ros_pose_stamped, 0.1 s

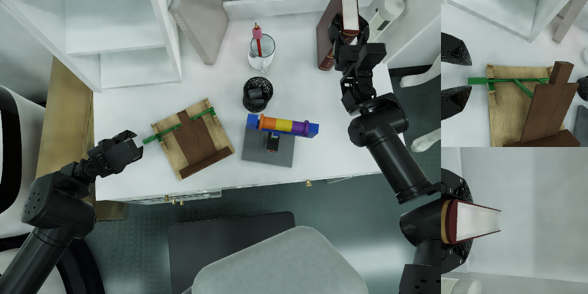R 706 -373 198, 99 -12 -10, -13 -99 -1, 46. L 426 262 102, 45 -36 -81, -88 -34 -34, 30. Camera 201 41 1003, 20 -2 -98, -10 -99 0
right_pose: {position: {x: 0.7060, y: -0.3727, z: 0.1975}, orientation: {x: 0.741, y: -0.049, z: 0.669, w: 0.040}}
right_gripper: {position: 0.0460}
left_pose: {position: {x: 0.4255, y: 0.2617, z: 0.1015}, orientation: {x: 0.759, y: -0.576, z: 0.305, w: 0.009}}
left_gripper: {position: 0.0301}

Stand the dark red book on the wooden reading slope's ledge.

right_pose: {position: {x: 0.7053, y: -0.3729, z: 0.1999}, orientation: {x: 0.740, y: -0.048, z: 0.670, w: 0.040}}
right_gripper: {position: 0.0000}
left_pose: {position: {x: 0.4253, y: 0.2619, z: 0.1015}, orientation: {x: 0.759, y: -0.576, z: 0.305, w: 0.009}}
left_gripper: {position: 0.0299}
